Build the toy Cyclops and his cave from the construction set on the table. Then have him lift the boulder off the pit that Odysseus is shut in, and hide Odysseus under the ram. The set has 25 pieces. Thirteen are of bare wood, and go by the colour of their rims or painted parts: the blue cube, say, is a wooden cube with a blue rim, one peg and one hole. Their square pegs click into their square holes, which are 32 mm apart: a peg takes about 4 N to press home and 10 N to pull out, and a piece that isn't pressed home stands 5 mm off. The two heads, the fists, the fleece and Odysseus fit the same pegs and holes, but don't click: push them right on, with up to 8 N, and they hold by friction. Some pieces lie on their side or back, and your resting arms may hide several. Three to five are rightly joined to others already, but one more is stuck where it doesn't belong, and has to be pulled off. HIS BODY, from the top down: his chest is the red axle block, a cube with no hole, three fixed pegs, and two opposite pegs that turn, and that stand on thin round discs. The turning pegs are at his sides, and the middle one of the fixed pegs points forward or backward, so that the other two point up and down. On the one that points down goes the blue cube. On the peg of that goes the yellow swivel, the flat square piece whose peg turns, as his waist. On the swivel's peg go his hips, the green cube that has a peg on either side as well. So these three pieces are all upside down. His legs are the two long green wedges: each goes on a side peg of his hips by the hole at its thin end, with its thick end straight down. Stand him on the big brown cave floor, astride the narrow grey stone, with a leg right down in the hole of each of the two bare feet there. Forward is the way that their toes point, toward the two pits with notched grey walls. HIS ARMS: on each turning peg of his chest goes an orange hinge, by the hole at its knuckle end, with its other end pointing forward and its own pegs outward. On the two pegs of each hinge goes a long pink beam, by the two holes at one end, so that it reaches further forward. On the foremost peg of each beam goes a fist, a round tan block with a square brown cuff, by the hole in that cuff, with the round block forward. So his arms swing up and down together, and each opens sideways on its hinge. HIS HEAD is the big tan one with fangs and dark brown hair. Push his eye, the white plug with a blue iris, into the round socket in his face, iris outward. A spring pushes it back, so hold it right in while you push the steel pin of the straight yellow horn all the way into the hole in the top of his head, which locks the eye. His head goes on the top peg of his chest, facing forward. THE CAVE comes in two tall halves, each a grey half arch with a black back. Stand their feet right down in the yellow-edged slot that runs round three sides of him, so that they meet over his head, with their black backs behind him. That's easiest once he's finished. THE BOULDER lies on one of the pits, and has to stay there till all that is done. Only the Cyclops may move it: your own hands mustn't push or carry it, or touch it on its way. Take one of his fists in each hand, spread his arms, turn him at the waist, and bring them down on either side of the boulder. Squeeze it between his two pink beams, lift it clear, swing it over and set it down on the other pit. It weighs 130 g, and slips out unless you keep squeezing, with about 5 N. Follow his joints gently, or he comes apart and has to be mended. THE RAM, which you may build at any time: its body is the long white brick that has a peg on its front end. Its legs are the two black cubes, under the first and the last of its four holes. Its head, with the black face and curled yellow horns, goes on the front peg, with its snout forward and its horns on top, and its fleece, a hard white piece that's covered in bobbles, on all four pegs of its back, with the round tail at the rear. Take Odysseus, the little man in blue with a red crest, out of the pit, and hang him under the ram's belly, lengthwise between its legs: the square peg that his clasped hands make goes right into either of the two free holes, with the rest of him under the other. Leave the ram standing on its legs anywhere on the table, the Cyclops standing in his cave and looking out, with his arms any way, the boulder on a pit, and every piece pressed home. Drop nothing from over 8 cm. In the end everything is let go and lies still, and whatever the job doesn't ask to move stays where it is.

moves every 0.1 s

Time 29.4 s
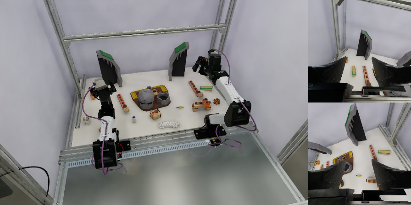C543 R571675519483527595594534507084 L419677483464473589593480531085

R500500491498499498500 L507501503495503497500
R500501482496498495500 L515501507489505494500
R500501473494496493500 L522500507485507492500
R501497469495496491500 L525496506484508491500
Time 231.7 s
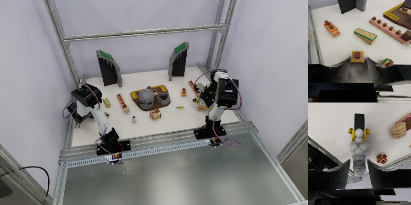C543 R593730490475596513538498592055 L397744492533529590594497467051

L500473512499504505509
L499467509500505506500
L500463507501507507500
L503462505501508508500
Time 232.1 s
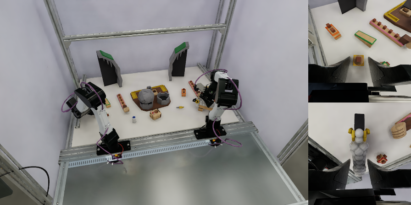C543 R593730490475596513538498592055 L397739493532536588594496467059

L505463503501509508500
L507463502500510508500
L507462501499511509500
L507462501499511510500
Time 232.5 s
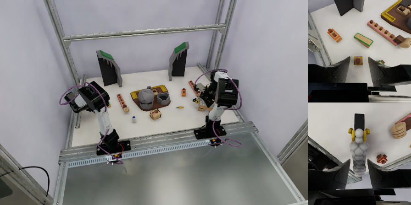C543 R593730490475596513538498592055 L398731493534544583593500462059

L510465499497512511500
L512469498496513512500
L513473496494515514500
L513476495493516515500
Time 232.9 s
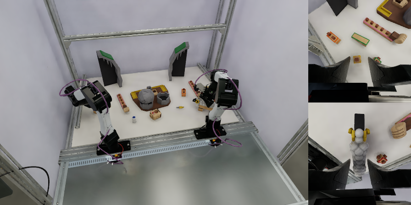C543 R593730490475596513538498592055 L400726491537555575589504454059

L513478493491517516500
L513479493490517517500
L513479492490518518500
L512479492490518518500
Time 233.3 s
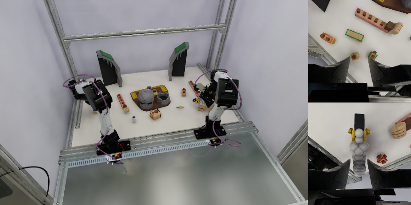C543 R593730490475596513538498592055 L404724488537571559580508441059

L511479492490517518500
L510479492490517518500
L510479492490517518500
L509478493490517517500
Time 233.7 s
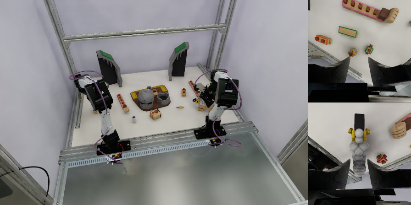C543 R593730490475596513538498592055 L407722485532585541569509428059

L508478493490517517500
L508479493490516517500
L508484493489516517500
L508487493488516516500
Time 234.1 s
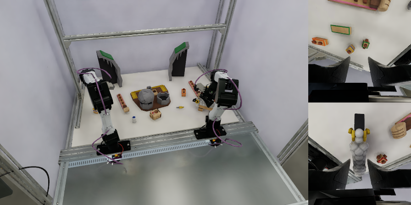C543 R593730490475596513538498592055 L410719482523594525558508419059

L507496494489516516500
L506506495489516516500
L505519496490514514500
L504526497491512511500
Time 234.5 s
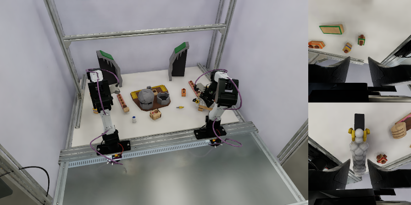C543 R593730490475596513538498592055 L413721478509599509545504411059

L502527501494509508500
L500517507499507505500
L500514511502506503500
L501512512503505501500
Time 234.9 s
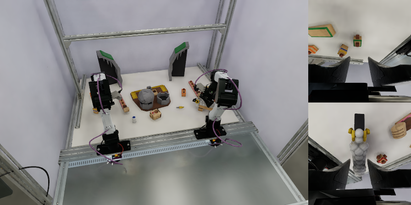C543 R593730490475596513538498592055 L413729475501600499539499408059

L503513511503505500500
L504512511502505499500
L505510511503505499500
L505510511503504499500
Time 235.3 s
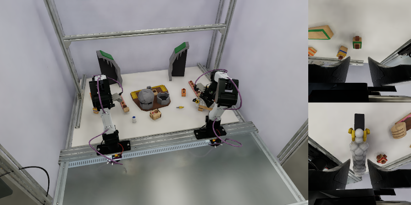C543 R593730490475596513538498592055 L412732475498600497538498407059

L505510510503504499500
L505510510503504498500
L505507511503504498500
L505504511503504497500
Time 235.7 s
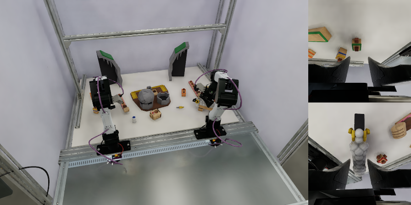C543 R593730490475596513538498592055 L412735475497600497537498407059

L505502511503503497500
L505501510503503497500
L505501510503503497500
L505500510503503497500
L506500510503503497500
L506501510503503497500
L506501510503503497500
L506501510503503496500
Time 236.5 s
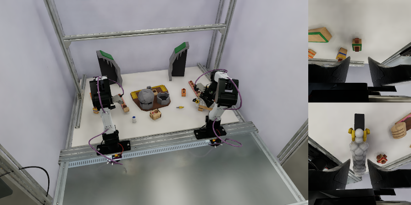C543 R593730490475596513538498592055 L412735475496600496536498407059

L505501510503503496500
L506501510503503496500
L506500510503503496500
L506500510504503496500
L506500510504503496500
L507507511503503496500
L508513511503503496500
L510519511503504496500
L510521512503504496500
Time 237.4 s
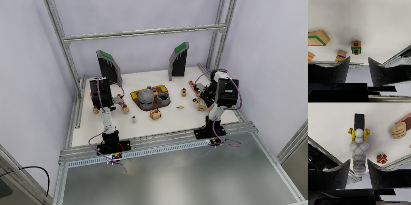C543 R593730490475596513538498592055 L413738475496600495535497407059

L509515513504503496500
L507512514505503496500
L506511513505502496500
L507512512505502496500
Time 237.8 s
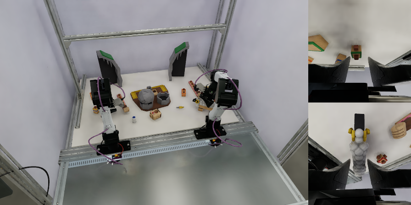C543 R593730490475596513538498592055 L413742475496600496535497406059

L507510512504502496500
L507509512504502496500
L507509512504502496500
L507510511504502496500
